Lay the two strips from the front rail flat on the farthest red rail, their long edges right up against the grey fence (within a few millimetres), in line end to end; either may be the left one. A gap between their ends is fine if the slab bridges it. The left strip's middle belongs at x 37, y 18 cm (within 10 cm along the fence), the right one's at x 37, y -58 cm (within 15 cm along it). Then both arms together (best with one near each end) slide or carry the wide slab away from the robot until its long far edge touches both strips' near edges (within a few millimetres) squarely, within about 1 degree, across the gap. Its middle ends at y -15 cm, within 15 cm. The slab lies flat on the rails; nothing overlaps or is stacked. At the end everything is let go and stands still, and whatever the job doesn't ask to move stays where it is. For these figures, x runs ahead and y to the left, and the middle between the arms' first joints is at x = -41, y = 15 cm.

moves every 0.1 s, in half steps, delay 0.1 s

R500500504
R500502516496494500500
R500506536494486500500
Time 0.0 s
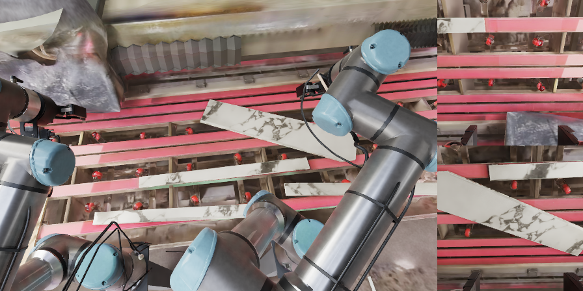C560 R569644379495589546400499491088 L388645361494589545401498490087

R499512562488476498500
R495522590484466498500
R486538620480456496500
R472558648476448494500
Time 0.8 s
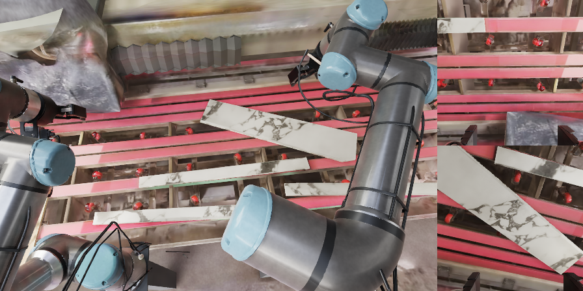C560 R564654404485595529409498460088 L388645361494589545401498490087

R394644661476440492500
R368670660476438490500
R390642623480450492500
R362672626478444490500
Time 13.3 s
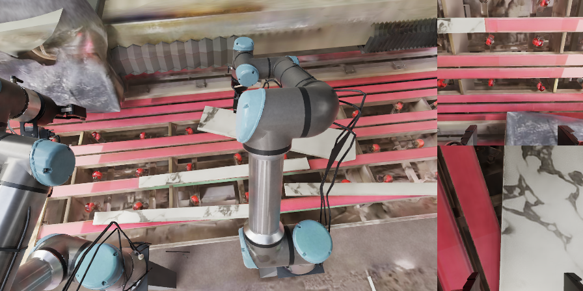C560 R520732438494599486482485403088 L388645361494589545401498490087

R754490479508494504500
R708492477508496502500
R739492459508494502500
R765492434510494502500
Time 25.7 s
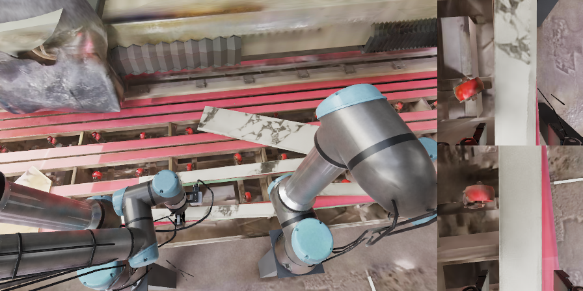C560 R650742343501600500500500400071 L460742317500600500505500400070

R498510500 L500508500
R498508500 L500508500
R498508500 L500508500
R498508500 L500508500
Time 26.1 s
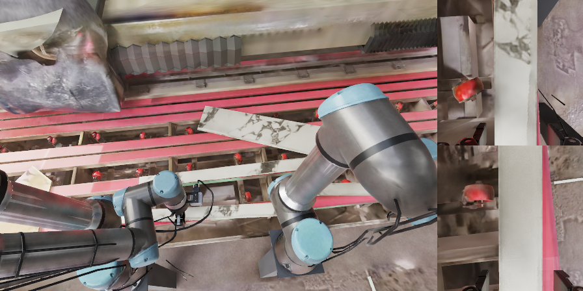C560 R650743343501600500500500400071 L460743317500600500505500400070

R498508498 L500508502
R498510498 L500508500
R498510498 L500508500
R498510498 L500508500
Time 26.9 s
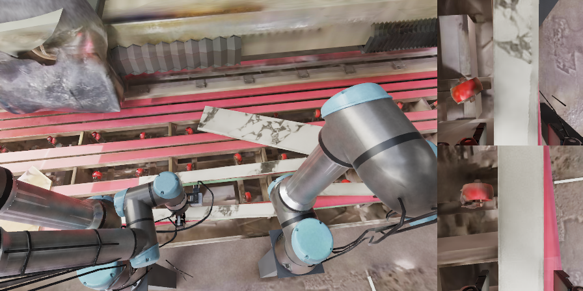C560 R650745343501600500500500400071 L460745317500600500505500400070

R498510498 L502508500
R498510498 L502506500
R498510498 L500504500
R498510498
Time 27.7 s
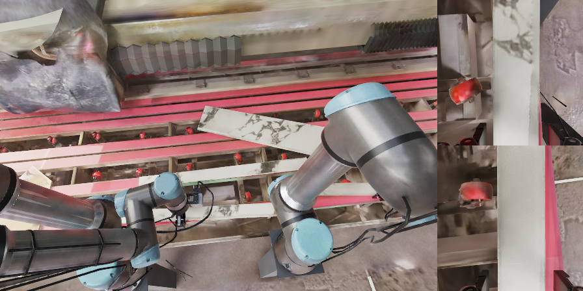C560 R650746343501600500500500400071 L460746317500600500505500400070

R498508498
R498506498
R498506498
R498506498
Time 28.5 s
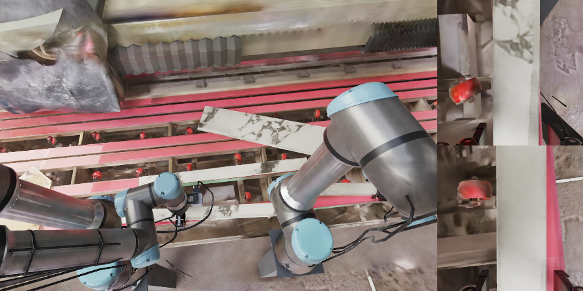C560 R650748343501600500500500400071 L460746317500600500505500400070

R500504500
R500500500
hold
R498498500
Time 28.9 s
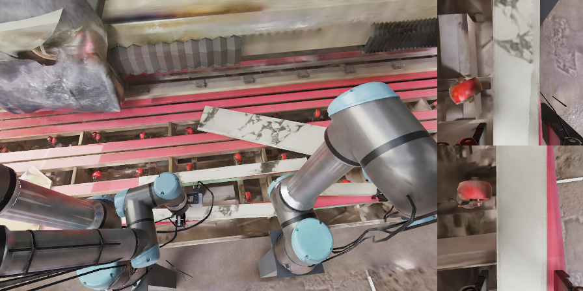C560 R650748343501600500500500400071 L460746317500600500505500400070

R498496500
hold
hold
hold
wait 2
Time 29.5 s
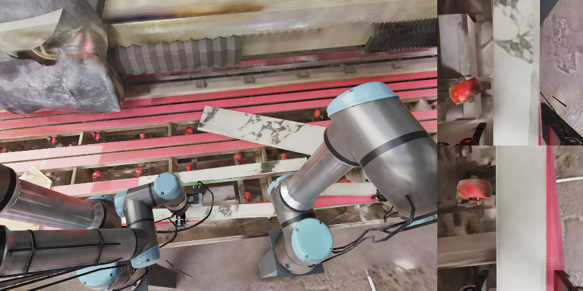C560 R650748343500600500500500400071 L460746317500600500505500400070

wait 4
R500494500
R500486500 L502502500
R498486500
R498490500
R498494498
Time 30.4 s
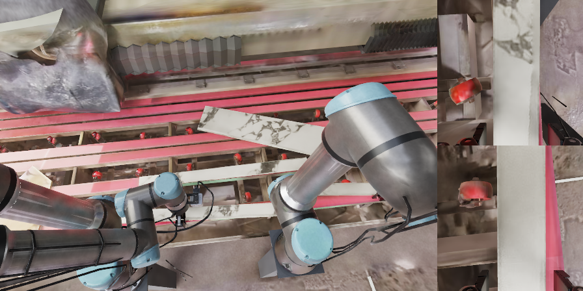C560 R650746343500600500500500400071 L460746317500600500505500400070

hold
hold
hold
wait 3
R500502500500498502460 L500500500500500500460
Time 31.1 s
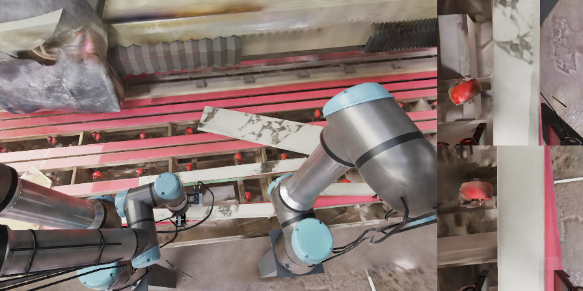C560 R650746343501600500500500400071 L461746317500600500505500400070

R500500500500498502460 L500500500500500500460
R500500500500498502460 L500500500500500500460
hold
R502500502500500500460 L500500500500500500460
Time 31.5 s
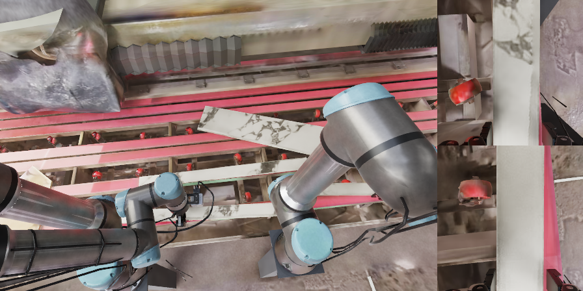C560 R649746343500600500501500400054 L461746317500600500505500400054

R502500502500500500460 L500500500500500500460
R502500502500500500460 L500500500500500500460
R502500502500500498460 L500500500500500500460
hold
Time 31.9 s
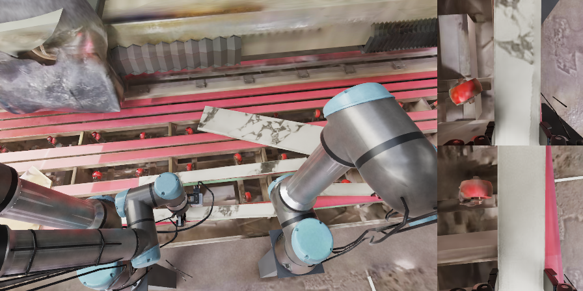C560 R649746343499600500501500400051 L461746318500600500505500400050

hold
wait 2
R500492500 L500492500
R500482500 L500482500
R500470504 L498470504
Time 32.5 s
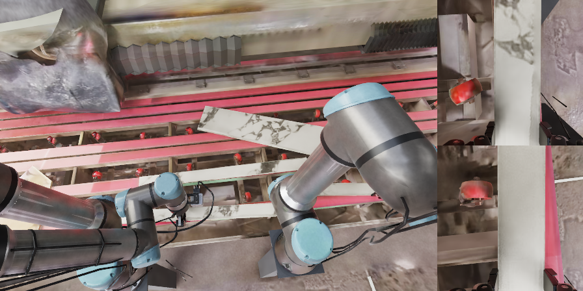C560 R650746343500600500501500400051 L461746317500600500505500400050

R498458508500498500490 L500458508500498500490
R500452522500492500490 L498454520500494500490
R498448534500488500490 L496450532500492500490
R497448544500484500490 L497450542500490500490
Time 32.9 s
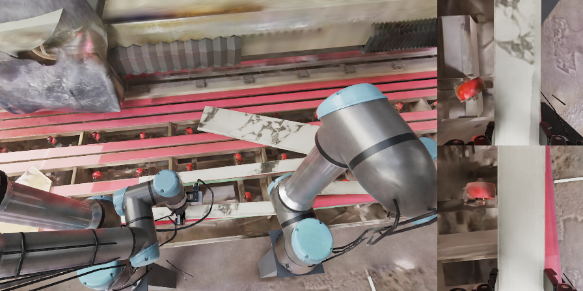C560 R649742344499600500502500400051 L460742318500600500506500400050

R497448550500480498490 L495450550500488500490
R497460540500484498490 L497462540500492498490
R498472528500488498490 L498474528500494498490
R500482516500494498490 L498484516
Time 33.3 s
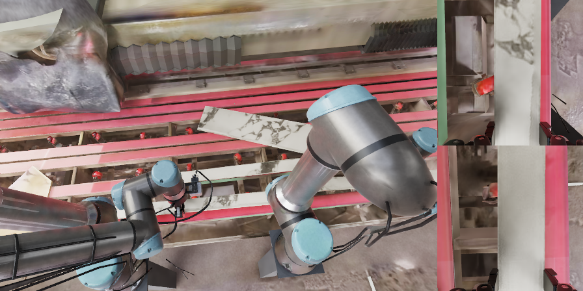C560 R649737348499600500508500400051 L460737323499600500510500400050

R500490508 L500492508
R502494504 L500494504
R502496504 L502496502
R502496502
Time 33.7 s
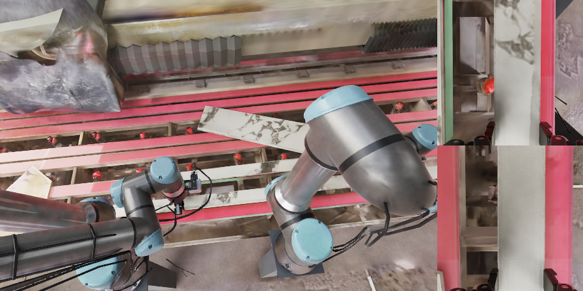C560 R649735350500600500511500401051 L460735325500600500511500401050

hold
hold
hold
hold
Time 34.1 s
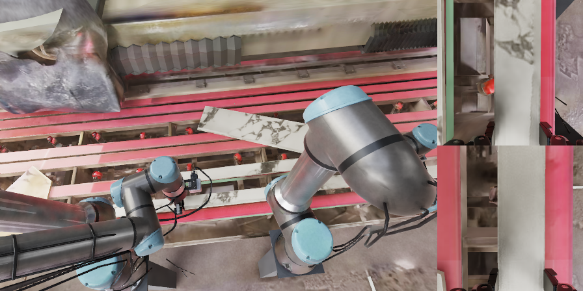C560 R649735350500600500511500401051 L460735325500600500511500401050

hold
L502498504
L514492516
L530480534
L551468557
L571454585
L590446615
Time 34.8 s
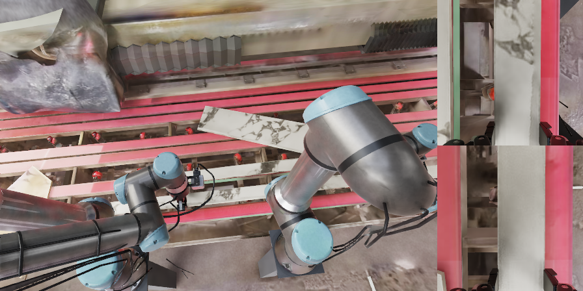C560 R649734350500600500511500401051 L462733327500600500511500401050

L604440645
L612440677
L613446707
L609454735
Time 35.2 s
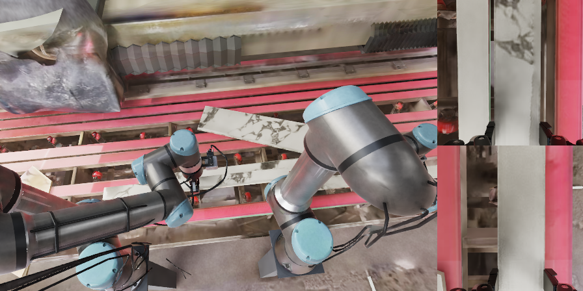C560 R649734350500600500511500401051 L475725344500600500511500401050

L581470689
L569480707
L557492727
L545504761
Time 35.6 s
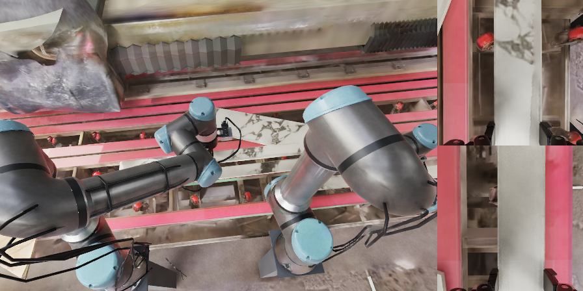C560 R649734350500600500511500401051 L486721366500600500511500401050

L531508712
L515522728
L495534738
L477548760
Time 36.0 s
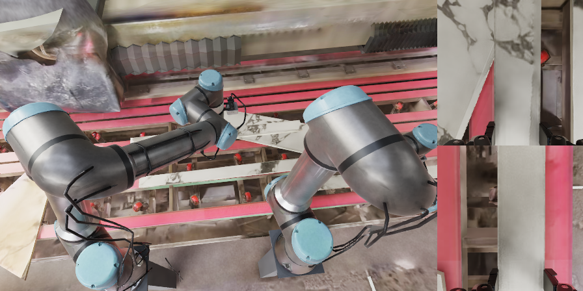C560 R649735350500600500511500401051 L492721397500600500511500401050

L475544708
L457554709
L443562705
L427572707
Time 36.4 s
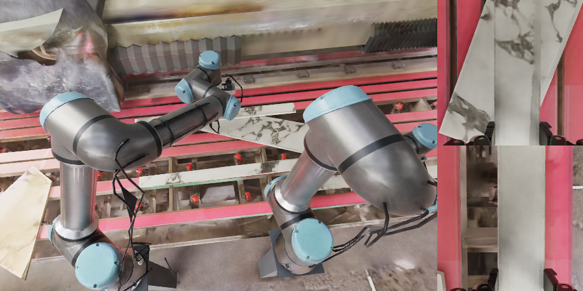C560 R649735350500600500511500401051 L489726425500600500511500401050

L415578703
L408578683
L410572657
L422562623
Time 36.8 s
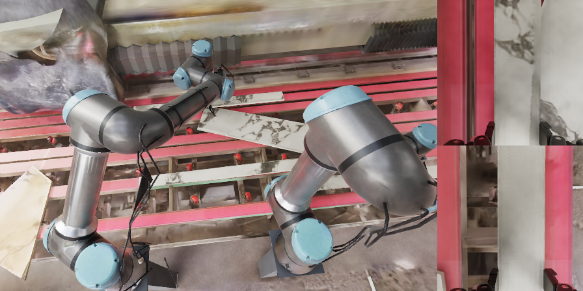C560 R649735350500600500511500401051 L480735449500600500511500401050

L439548589
L459532555
L476520532
L486510516
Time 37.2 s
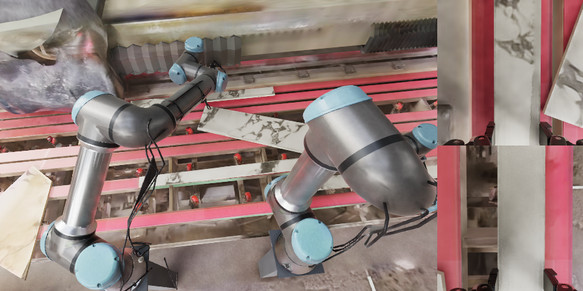C560 R649735350500600500511500401051 L472741461500600500511500401050

L492506508
L496504504
L498504502
L498502500
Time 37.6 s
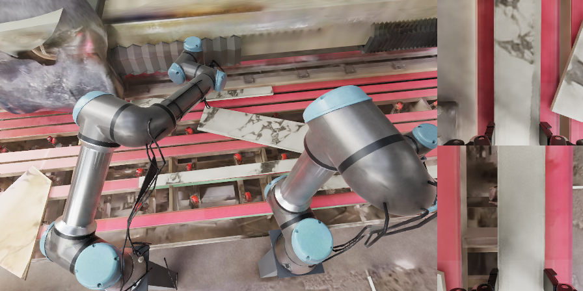C560 R649735350500600500511500401051 L471741463500600500511500401050

R504498504
R514496516
R530490536
R553482559
R573476587
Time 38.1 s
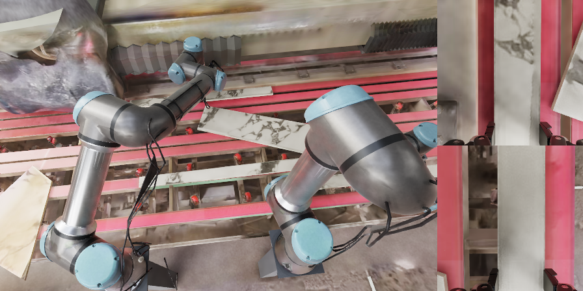C560 R650734352500600500511500401051 L471742463500600500511500401050

R592472615
R604470645
R610470673
R611474701
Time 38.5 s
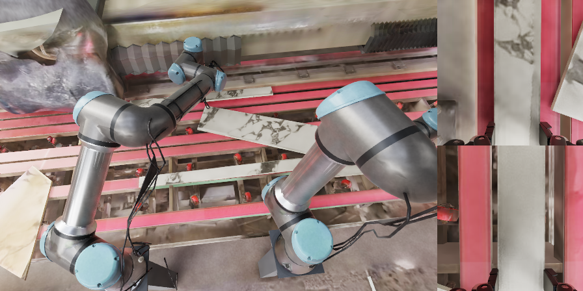C560 R659732362500600500511500401051 L471742463500600500511500401050

R605478725
R595484747
R567490695
R553498705
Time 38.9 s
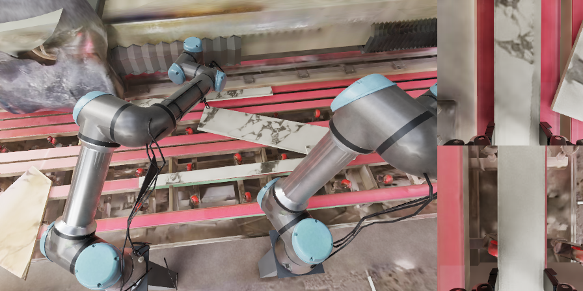C560 R673728390500600500511500401051 L471742462500600500511500401050

R539506718
R525512744
R507520764
R499518708
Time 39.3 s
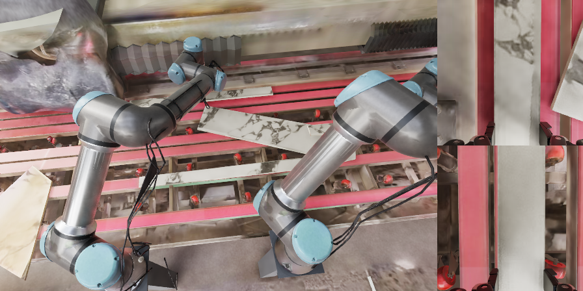C560 R679729416500600500511500401051 L471742463500600500511500401050

R481524708
R465530706
R449538715
R431542717
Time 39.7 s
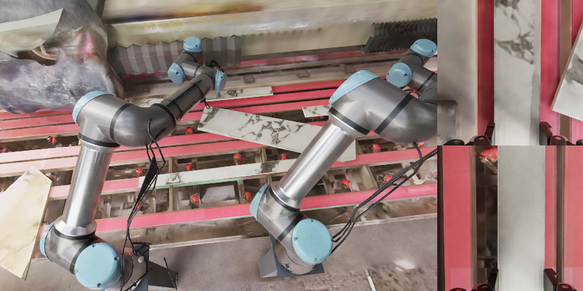C560 R678731439500600500511500401051 L471742463500600500511500401050

R419546705
R412546685
R412544661
R418540633
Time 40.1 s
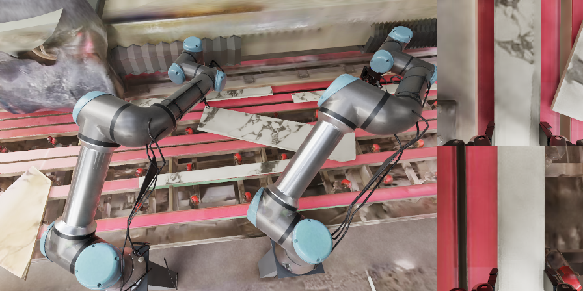C560 R669737467500600500511500401051 L471742463500600500511500401050

R429534605
R447524575
R465516546
R480508526
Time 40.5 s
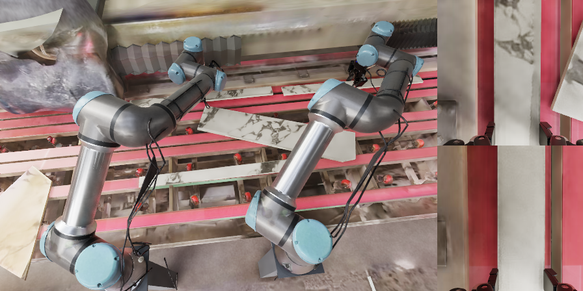C560 R660741480500600500511500401051 L471742463500600500511500401050

R490504514
R494502506
R498500504
hold
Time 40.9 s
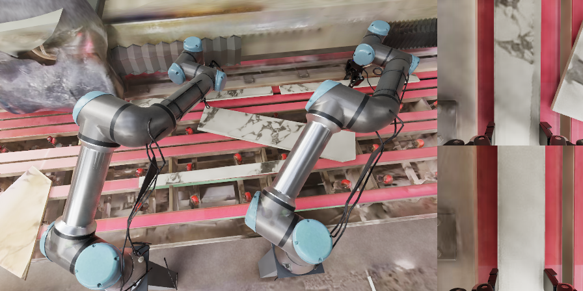C560 R658742483500600500511500401051 L471742463500600500511500401050

hold
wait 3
R500508500 L500510500
R500516500 L500518500
R500522500 L500524500
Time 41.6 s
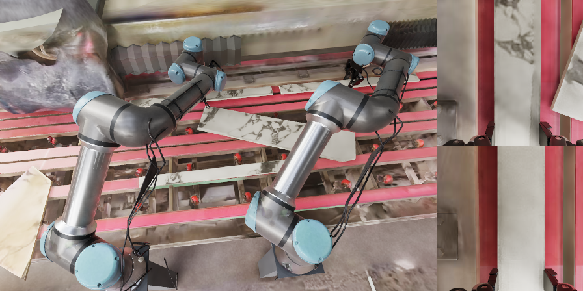C560 R658742483500600500511500401051 L471742463500600500511500401050

R500526500 L500528498
R500526498 L500528498
R500524498 L500524498
R500516498500500500514 L500518498500500502514
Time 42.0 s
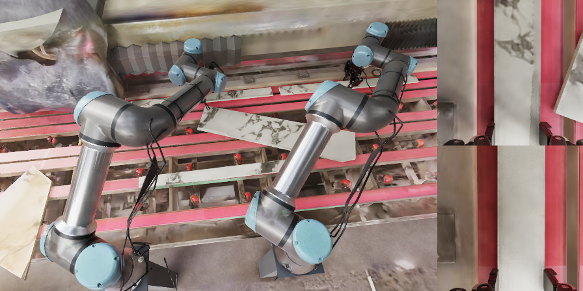C560 R658744483500600500511500401051 L471744463500600500511500401050

R500512498500500500510 L500514498500500502509
R500508498500500500510 L498510498500500500509
R500506498500500502510 L498508498500500500509
R500504498500500502509 L498506498500500500509
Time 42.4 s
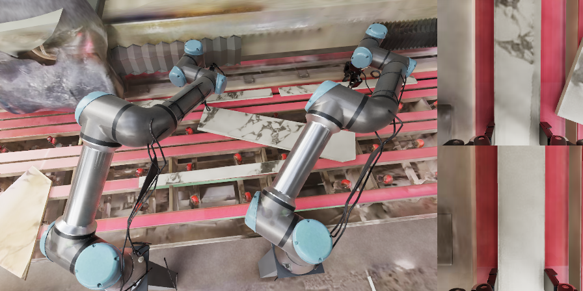C560 R658746483500600500511500401057 L471745463500600500511500401056

R498504498 L498506498
R498504498 L498504498
R500504498
hold
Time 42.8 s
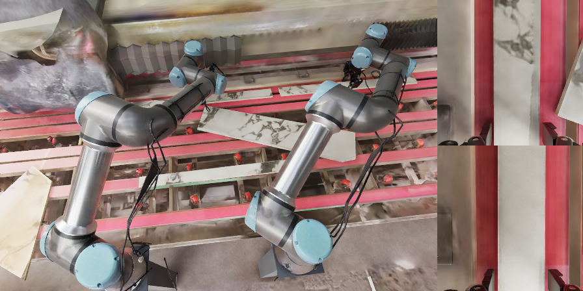C560 R658746483500600500511500401060 L471746463500600500511500401059

hold
hold
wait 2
R500496500512500500500 L500496502512500502500
R500492502524500502500 L500494502524500504500
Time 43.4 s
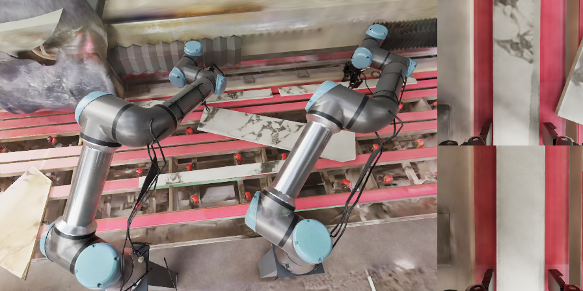C560 R658747483499600500511500401061 L471746463500600500511500401059

R500486504540500503500 L500488502538500505500
R500478504552500503500 L504480504550500505500
R500478506556500505500 L502480506554500505500
R498478508556500505500 L502480506554500505500
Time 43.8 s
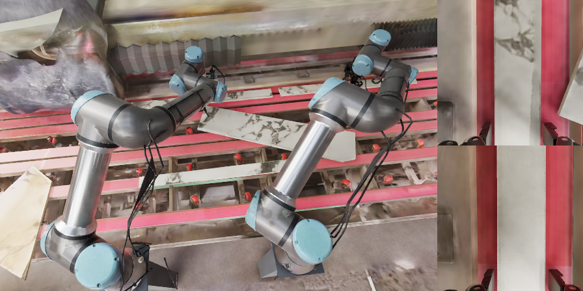C560 R658746483498599514511514402061 L471746463498599514511514402059

R498482512542500503500 L500484510542500503500
R496486514528500502500 L500488512528500502500
R496490516516500502500 L500492514516500502500
R496494514508500500500 L500494512508500500500
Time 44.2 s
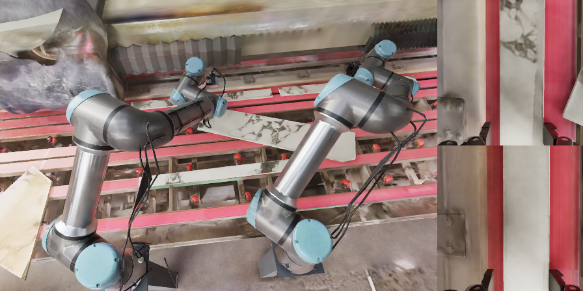C560 R658745484496595532510532406061 L471744464496595531510532406059

R500500500500500500500 L500500500500500500500
R500500500
hold
hold
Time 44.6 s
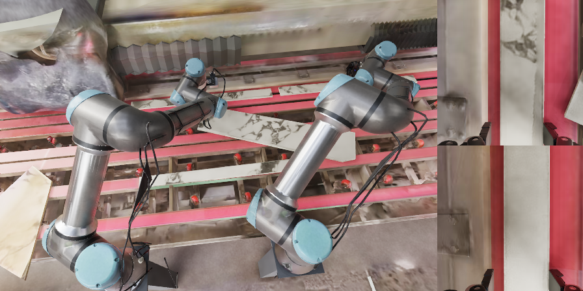C560 R658744485496594533510533406061 L471744464496595532510533406059

hold
hold
hold
hold
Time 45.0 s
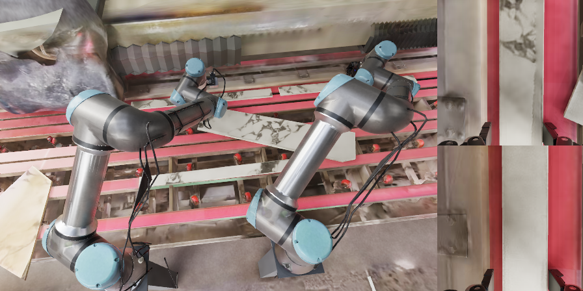C560 R658744485496595532510533406061 L471744464496595532510532406059

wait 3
R500498500504500500500 L500498502502500500500
R500496500 L500496502504500500500
R500496506 L500496506
R500494508 L498496508
R498496512 L498496512
R498496516 L498496514
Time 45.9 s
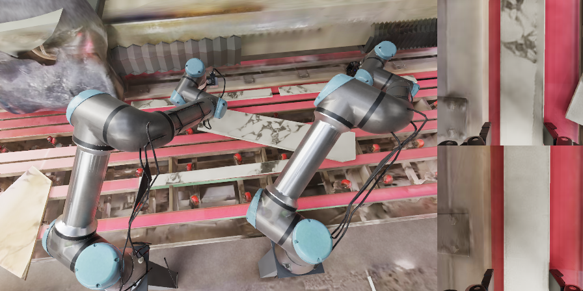C560 R658744485496594534510534406061 L471744465497594533510533406059

R498498516 L498498514
R496500516 L496498514
R496500514 L496498514
R496500512 L496500512
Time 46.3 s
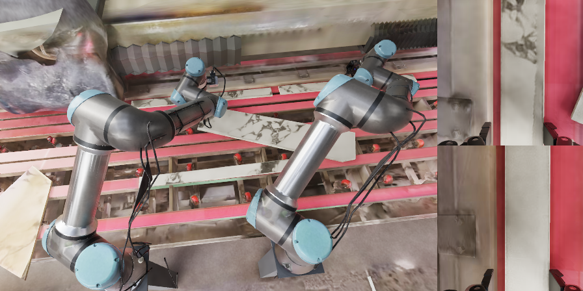C560 R658744487497594534510534407061 L471744466497594534510534406059

R496500510 L496500510
R496502510 L496500510
R496502510 L496500508
R496502510 L496500508
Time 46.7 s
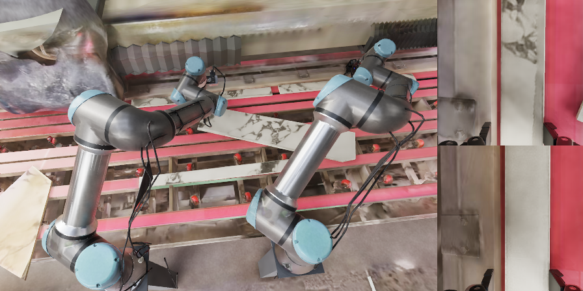C560 R658744488497594534510534407061 L471744467497594534510534406059

R496502510 L496498508
R496502510 L496498508
R496502508 L496498508
R496502508 L496498508
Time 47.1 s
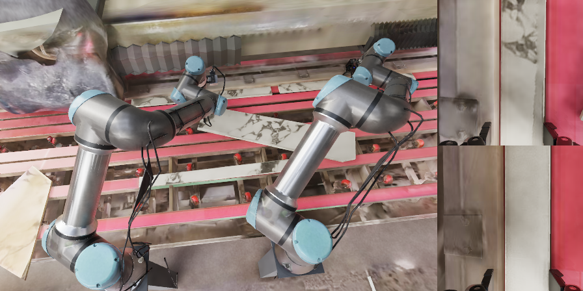C560 R658744489497594534510534407061 L471744468497594534510534406059

R498500508 L498500510
R498500510 L498500510
R498500508 L498500508
R498502508 L498500506
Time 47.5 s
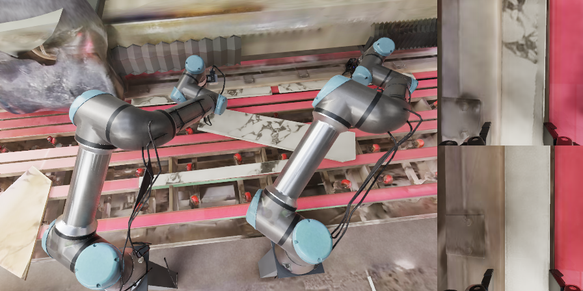C560 R658744490497594534510534407061 L471744469497594534510534406059

R496502506 L496498506
R496502506 L496500504
R496502504 L496500504
R496502504 L496500504
